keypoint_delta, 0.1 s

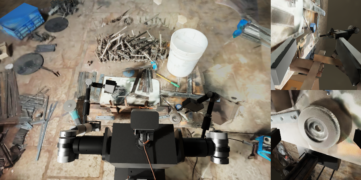R 401 1272 530, -51 85 -10, 86 50 -13, 73. L -119 1180 704, 96 27 -2, 27 -96 -1, 40. Camera 1364, -1 86 51, 100 1 0

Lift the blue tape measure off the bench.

R462480573542533447568500481 L500500500499504500502496500
